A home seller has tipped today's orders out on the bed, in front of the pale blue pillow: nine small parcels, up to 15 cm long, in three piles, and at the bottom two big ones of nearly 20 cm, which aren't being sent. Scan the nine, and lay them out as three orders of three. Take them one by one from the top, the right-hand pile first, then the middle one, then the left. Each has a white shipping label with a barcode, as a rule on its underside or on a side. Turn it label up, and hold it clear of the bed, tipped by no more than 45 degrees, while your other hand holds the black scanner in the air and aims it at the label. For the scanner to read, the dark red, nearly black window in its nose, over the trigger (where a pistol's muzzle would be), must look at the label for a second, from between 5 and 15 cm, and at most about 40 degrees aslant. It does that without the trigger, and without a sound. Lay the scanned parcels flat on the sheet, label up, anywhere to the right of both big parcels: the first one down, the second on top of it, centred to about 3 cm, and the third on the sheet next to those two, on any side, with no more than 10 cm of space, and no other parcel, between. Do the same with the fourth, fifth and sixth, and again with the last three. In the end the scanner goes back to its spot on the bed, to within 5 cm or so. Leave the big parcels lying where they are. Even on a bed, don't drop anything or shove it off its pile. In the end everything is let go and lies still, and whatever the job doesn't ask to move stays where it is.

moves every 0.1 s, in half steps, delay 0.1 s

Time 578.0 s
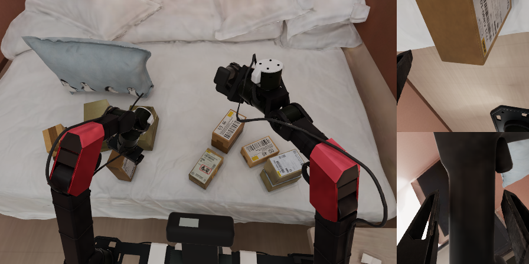C559 R519623375455527585460579453044 L429686336462592507578536449100

L500502500458602508500
L500502500458602508500
L500502500460600507500
L500500500460600507500
L500500500479556505500
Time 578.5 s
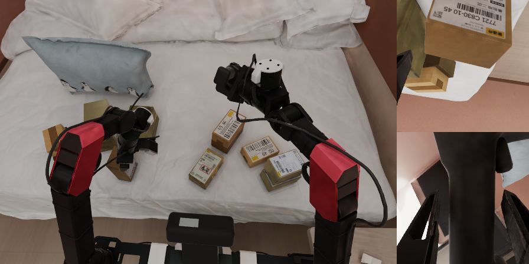C559 R519623375455527585460579453044 L429686336462592507496506400100

L500502500494512502500
hold
hold
L484526508
L468548517500502500500
L462554513
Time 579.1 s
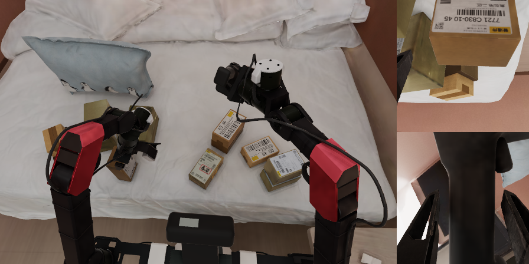C559 R519623375455527585460579453044 L427688338463592508481501402100

L466560505
L472566503
L478548499
L484538497
L486534503
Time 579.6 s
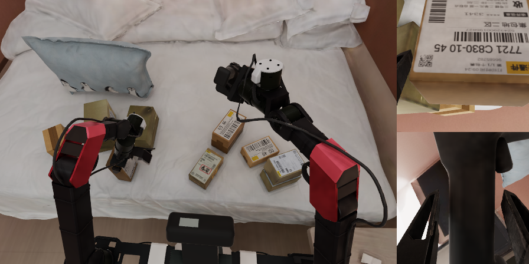C559 R519623375455527585460579453044 L421701340462592507481500402100

L490524501500500500460
L492514496496500501460
L497504499498502501460
L500500500500502500460
L500500500500500500460
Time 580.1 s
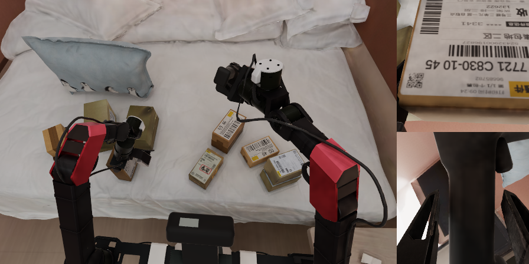C559 R519623375455527585460579453044 L419704340462592507481500402083

L500500500500500500460
L506476500501498497490
L513450502504496492490
L536442507510490480490
L556446515519486468490
